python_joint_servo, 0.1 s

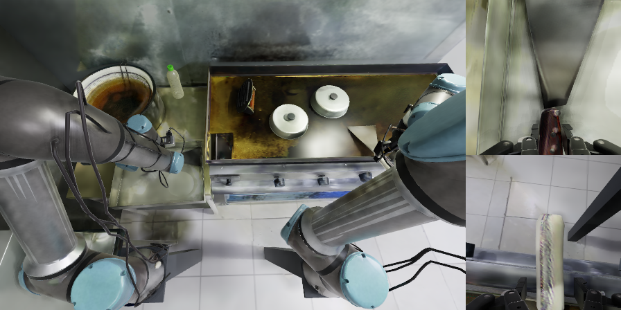R joints 43 -77 114 -117 -102 -53, 368 -585 229, -28 -1 -96, -12 99 3, 59. L joints 77 -52 128 -165 -89 -111, 480 332 21, 0 2 -100, -99 -13 -1, 30. Camera 89 2 922, 40 -1 -91, -2 -100 0
right.servo_j([0.758, -1.341, 1.998, -2.038, -1.781, -0.920])
right.gripper.move(0.059)
left.servo_j([1.335, -0.916, 2.227, -2.884, -1.547, -1.938])
left.gripper.move(0.030)

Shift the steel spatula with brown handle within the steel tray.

right.gripper.move(0.054)
left.servo_j([1.338, -0.915, 2.227, -2.885, -1.547, -1.937])
left.gripper.move(0.005)
